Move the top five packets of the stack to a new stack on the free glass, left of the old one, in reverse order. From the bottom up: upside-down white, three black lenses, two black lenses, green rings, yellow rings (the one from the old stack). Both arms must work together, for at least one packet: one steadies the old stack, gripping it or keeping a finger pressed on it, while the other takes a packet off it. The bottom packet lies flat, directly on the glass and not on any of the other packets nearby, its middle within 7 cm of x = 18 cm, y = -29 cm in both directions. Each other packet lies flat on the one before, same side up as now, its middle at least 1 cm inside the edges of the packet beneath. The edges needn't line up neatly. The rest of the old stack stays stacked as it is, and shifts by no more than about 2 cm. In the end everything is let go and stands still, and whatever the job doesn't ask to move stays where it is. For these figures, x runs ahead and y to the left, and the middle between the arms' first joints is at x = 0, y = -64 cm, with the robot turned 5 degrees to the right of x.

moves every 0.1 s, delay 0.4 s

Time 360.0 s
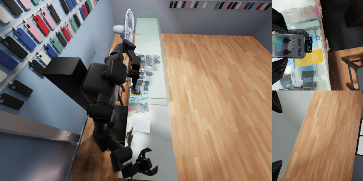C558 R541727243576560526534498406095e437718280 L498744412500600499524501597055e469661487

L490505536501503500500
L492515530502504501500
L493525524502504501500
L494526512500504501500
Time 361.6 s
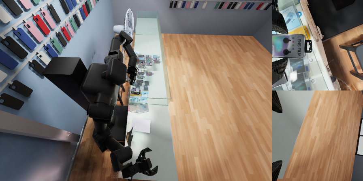C558 R541727243576560526534498406095e437718280 L493762436500600500542500591055e463646490

L500505499
L500506500
L499506500
L499504500
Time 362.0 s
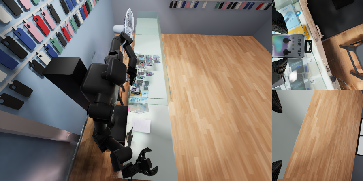C558 R541727243576560526534498406095e437718280 L493764436500600501543499590055e463648490

L499502499
hold
hold
hold
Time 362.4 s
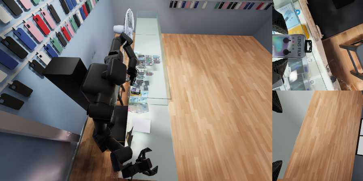C558 R541727243576560526534498406095e437718280 L493766436500600501543499591055e464649490

hold
L500500501500500500523
L500499501500500500523
L500489500500498500518
L500480500500497500508
L504466500500496499500
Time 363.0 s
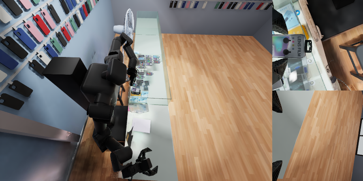C558 R541727243576560526534498406095e437718280 L493766436500600500543500591056e464649490

L504456500500496498500
L509465488501497498500
L511478474501498498500
L511487467499498499500
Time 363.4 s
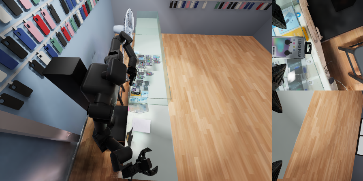C558 R541727243576560526534498406095e437718280 L491761435498600500539501592076e463646490

L510492467499497499500
L511498464499497499500
L506500474
L505500480498498500500
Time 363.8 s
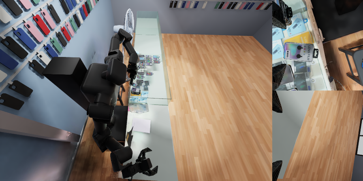C558 R541727243576560526534498406095e437718280 L493749429499600501534499594076e463644489

L506499484500496500500
L506499480499496499500
L505500480499496499500
L502500488
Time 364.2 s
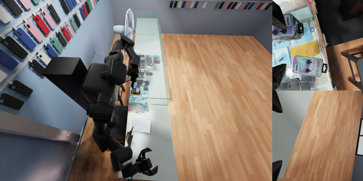C558 R541727243576560526534498406095e437718280 L496748418499600501530499595076e468659488

L501500489499498501500
L503500490500497500500
L503501490
L502501492500498500500
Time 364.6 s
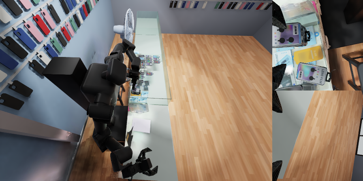C558 R541727243576560526534498406095e437718280 L498748412500600500526500597076e470666486

L502502493500497500500
L502502494
L501502496500498500500
L501503497
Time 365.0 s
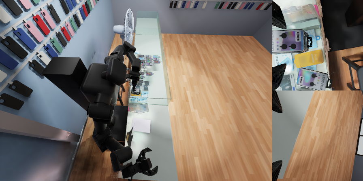C558 R541727243576560526534498406095e437718280 L499748408500600500522500597076e472671484

L500504498
L500505499
L500505499
L499503499
